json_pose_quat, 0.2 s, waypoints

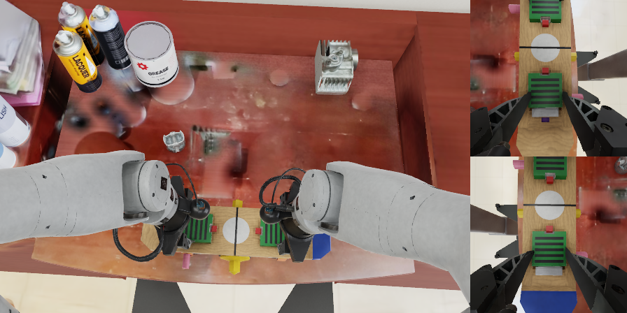R 298 -90 100, -1 25 -97, 100 1 0, 59. L 297 88 100, -1 -26 -97, -100 -1 1, 60. Camera 103 -12 972, 38 2 -93, 6 -100 0
{"right": {"position": [0.298, -0.090, 0.100], "rotation": [0.089, -0.699, -0.704, -0.086], "gripper": 0.059}, "left": {"position": [0.297, 0.088, 0.100], "rotation": [0.095, 0.704, -0.698, 0.090], "gripper": 0.060}}

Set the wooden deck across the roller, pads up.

{"right": {"position": [0.300, -0.090, 0.099], "rotation": [0.087, -0.698, -0.705, -0.089], "gripper": 0.018}, "left": {"position": [0.298, 0.088, 0.099], "gripper": 0.019}}
